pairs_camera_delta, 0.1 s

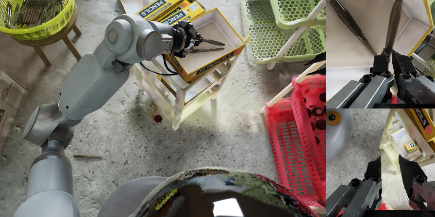R 350 -95 595, -63 23 74, -13 -97 20, 22. L 110 -201 725, 60 -21 77, 19 -90 -39, 8. Camera 1232, 0 -32 -95

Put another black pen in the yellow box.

R: position x=+0 y=+0 z=+0 grip=+1 | L: position x=+6 y=+5 z=+18 rotation rx=-3.1 ry=-1.0 rz=+1.3 grip=-8
